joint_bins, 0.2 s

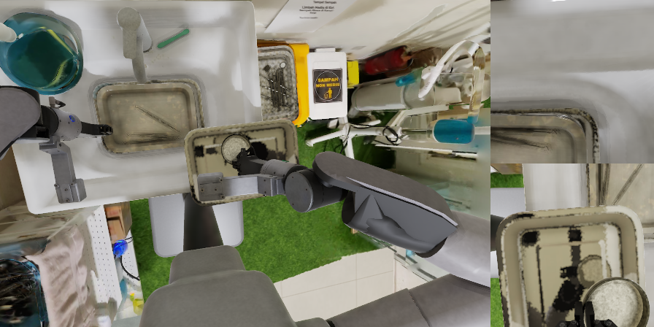R joints 125 49 -126 -125 71 48 33, 293 -86 159, 0 27 -96, 100 0 0, 2. L joints -98 49 127 -88 17 -50 -47, 377 241 16, -14 -12 -98, -4 99 -11, 29. Camera 397 20 738, -17 -21 -96, -4 -97 22

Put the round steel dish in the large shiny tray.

105 126 126 124 126 126 101 0 128 128 128 128 128 128 128 108
